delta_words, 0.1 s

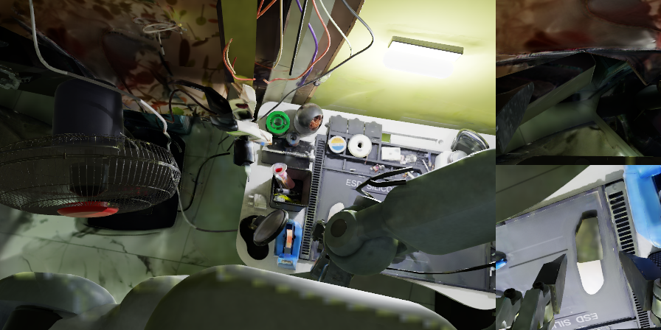R 169 914 70, 4 99 9, -90 0 43, 49. L -451 813 419, 39 82 42, 74 0 -68, 101. Camera 974, 0 97 24, 100 0 0

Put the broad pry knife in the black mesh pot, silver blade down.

R right 2 down 17 away 1 ccw 2 open 1
